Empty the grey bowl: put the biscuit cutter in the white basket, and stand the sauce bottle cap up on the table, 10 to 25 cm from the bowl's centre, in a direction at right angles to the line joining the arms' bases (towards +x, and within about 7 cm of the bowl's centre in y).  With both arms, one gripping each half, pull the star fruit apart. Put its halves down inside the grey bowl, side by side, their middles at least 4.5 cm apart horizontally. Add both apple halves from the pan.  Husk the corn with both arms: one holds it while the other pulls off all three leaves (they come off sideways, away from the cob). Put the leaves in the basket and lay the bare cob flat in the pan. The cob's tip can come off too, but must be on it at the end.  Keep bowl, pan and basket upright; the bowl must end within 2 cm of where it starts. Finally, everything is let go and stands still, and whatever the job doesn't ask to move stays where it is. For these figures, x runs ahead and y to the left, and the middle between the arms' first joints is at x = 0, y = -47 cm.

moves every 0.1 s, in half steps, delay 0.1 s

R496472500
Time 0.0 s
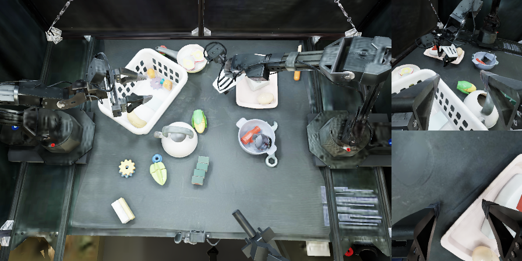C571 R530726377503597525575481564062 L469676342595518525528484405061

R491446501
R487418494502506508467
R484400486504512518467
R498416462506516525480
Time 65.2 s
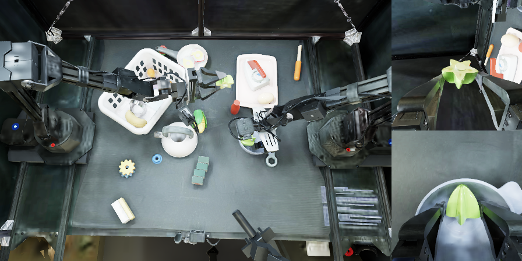C571 R542726319465593488477504597046 L523680354599509514492600497045

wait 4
R505470504
R511444507
R509424523503498501515
R504420540507494500515
R502434541506496499510
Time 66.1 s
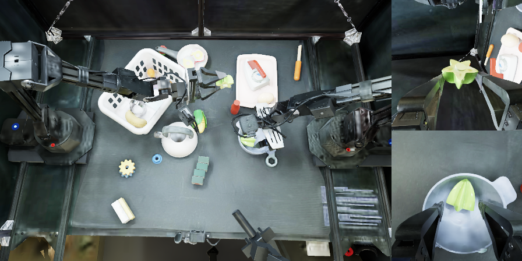C571 R545718320467594488475503597055 L523680354599509515492600497045

R498444553506496499500
R495450564506492499500
R493450577505492497500
R495464557
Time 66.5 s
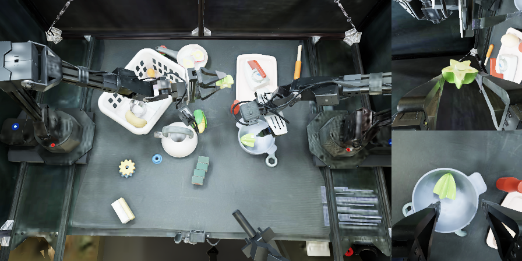C571 R545709329470595489469501595060 L523680354599509514492600497045

R492464556503496498500
R491462562505494497500
R492454575507494496500
R495466557
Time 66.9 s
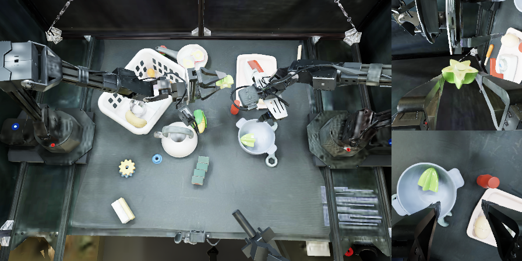C571 R544703338472596490464499593060 L523680354599509514492600497045

R495466557503496498500 L505504497505500504490
R494462567505492497500 L507508493508502509490
R494454579505492497500 L513508490511504510490
R496466559 L512504488507504507490
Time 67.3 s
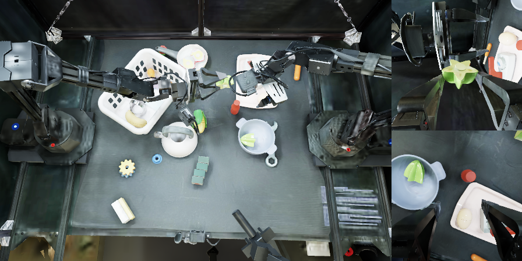C571 R544698348475596491459498591060 L523681355598511515488599500045

R497466556504496495500 L517508485511504510490
R495460564505492497500 L521510480516506514490
R496454578507492496500 L526516477519508519490
R498466558 L519512481511506514490
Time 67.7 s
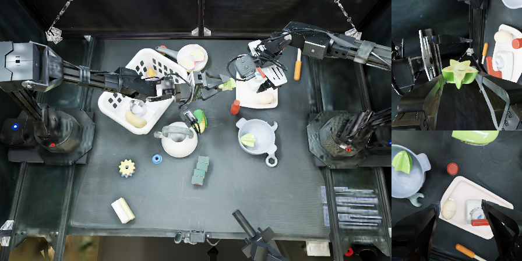C571 R543692358478597492454497589060 L525683353597518514481598508045

R498468553503496498500 L522514479515508517490
R495464557503492498500 L531516474523512521490
R498472546 L536526471528516527490
R501482528 L537526465529518529490
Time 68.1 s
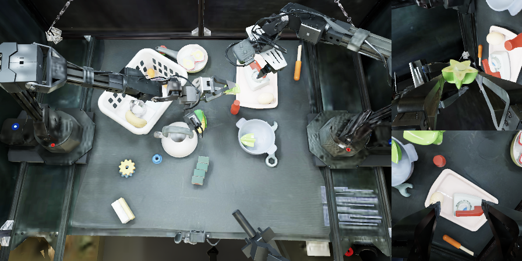C571 R542688367481598493450496587060 L529686351595528512470593520045

R500488512 L538524467529518529490
R500490507 L538524467529518529490
R500494504 L537524465531518528490
R499496503 L537522465531518528490
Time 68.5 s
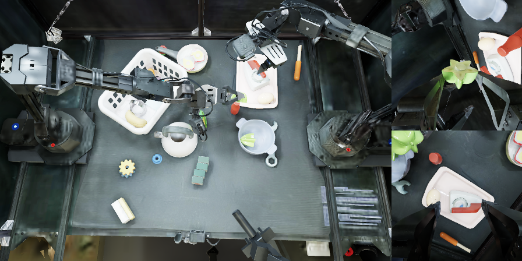C571 R542686369481598493450496587060 L535691346590543509457581540045

L536524466527518528490
L536522466526518526490
L537520465530520526490
L537520465535522526490
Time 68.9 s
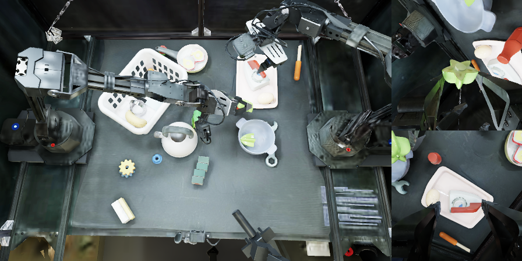C571 R542686369481598494450496587060 L540696342582557507450565557045

L536520466532524525490
L537520465530526526490
L537520468529524524490
L538520467527524525490
